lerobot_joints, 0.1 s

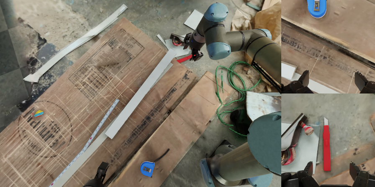R joints 51 -64 97 -121 -88 -106, 553 -477 52, -3 6 -100, -92 38 5, 74. L joints 79 -98 119 -112 -90 -39, 424 262 172, 0 0 -100, -47 88 0, 87. Camera 484 -23 842, 12 -12 -99, -70 -71 0
{"right_j1.pos": 50.9, "right_j2.pos": -64.0, "right_j3.pos": 97.3, "right_j4.pos": -120.6, "right_j5.pos": -88.2, "right_j6.pos": -105.9, "right_grip.pos": 84, "left_j1.pos": 78.7, "left_j2.pos": -97.7, "left_j3.pos": 119.4, "left_j4.pos": -112.3, "left_j5.pos": -90.4, "left_j6.pos": -38.5, "left_grip.pos": 99}

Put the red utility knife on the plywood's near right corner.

{"right_j1.pos": 49.9, "right_j2.pos": -63.3, "right_j3.pos": 96.4, "right_j4.pos": -120.3, "right_j5.pos": -88.3, "right_j6.pos": -106.9, "right_grip.pos": 84, "left_j1.pos": 78.7, "left_j2.pos": -97.7, "left_j3.pos": 119.4, "left_j4.pos": -112.3, "left_j5.pos": -90.4, "left_j6.pos": -38.5, "left_grip.pos": 100}
